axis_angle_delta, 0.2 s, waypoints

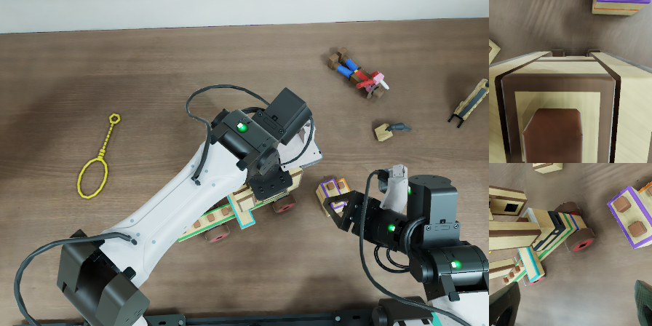R 204 -159 166, 49 50 -72, -17 -75 -64, 74. L 272 -24 183, 13 -20 -97, -92 -38 -5, 31. Camera 29 31 896, 35 -1 -94, -3 -100 0

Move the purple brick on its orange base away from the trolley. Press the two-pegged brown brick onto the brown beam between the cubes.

right position: 0.0 0.0 0.0; rotation: -0.12 0.99 -0.06 0.1; gripper: 7.5
left position: -0.6 0.4 0.9; rotation: 0.89 0.45 0.00 4.2; gripper: 0.0
